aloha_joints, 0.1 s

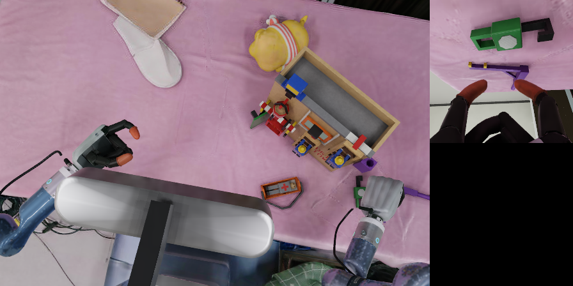R joints 37 -82 -10 -92 -27 86 -57, 362 -459 56, 2 -61 -79, 100 -1 3, 37, tips 28 100 119, 23 130 140, 4 69 73, -14 77 67, -32 79 67. L joints -23 -68 -6 -109 93 63 -88, 334 159 311, 9 -91 42, 95 -4 -30, 35, tips -17 92 121, -3 123 150, 7 71 81, 25 77 72, 45 80 77. Camera 228 -36 1111, 18 4 -98, 20 -98 0
[-0.394, -1.182, -0.102, -1.896, 1.620, 1.091, -1.544, 0.36, -0.017, 0.092, 0.121, -0.003, 0.123, 0.150, 0.007, 0.071, 0.081, 0.025, 0.077, 0.072, 0.045, 0.080, 0.077, 0.642, -1.431, -0.174, -1.613, -0.466, 1.493, -0.986, 0.35, 0.028, 0.100, 0.119, 0.023, 0.130, 0.140, 0.004, 0.069, 0.073, -0.014, 0.077, 0.067, -0.032, 0.079, 0.067]

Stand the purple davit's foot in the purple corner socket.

[-0.394, -1.182, -0.102, -1.896, 1.620, 1.091, -1.544, 0.41, -0.017, 0.093, 0.120, -0.003, 0.123, 0.150, 0.007, 0.071, 0.081, 0.025, 0.077, 0.072, 0.045, 0.080, 0.077, 0.664, -1.456, -0.151, -1.481, -0.397, 1.427, -1.005, 0.34, 0.028, 0.101, 0.118, 0.023, 0.129, 0.140, 0.004, 0.069, 0.073, -0.014, 0.077, 0.067, -0.032, 0.079, 0.067]
